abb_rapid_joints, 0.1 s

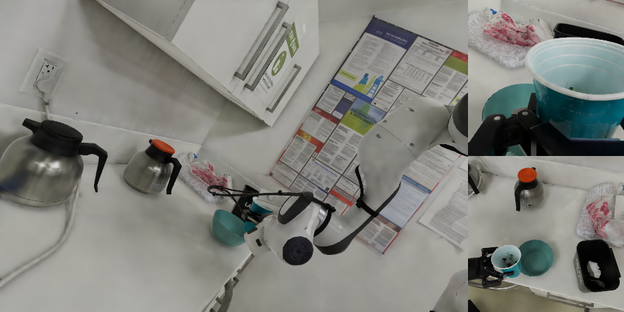R joints 14 17 -7 -148 -132 115 -22, 549 -86 168, 78 -58 -22, -55 -81 18, 76. Camera 62 665 425, 70 -70 -14, -54 -65 53
MoveAbsJ [14.5,17.1,-6.8,-148.1,-131.5,114.9,-22.3], vmax, fine, tool0;
g_MoveTo 76.2;

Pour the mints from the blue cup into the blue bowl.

MoveAbsJ [9.7,16.4,-12.2,-147.0,-136.6,119.0,-30.2], vmax, fine, tool0;
g_MoveTo 75.0;
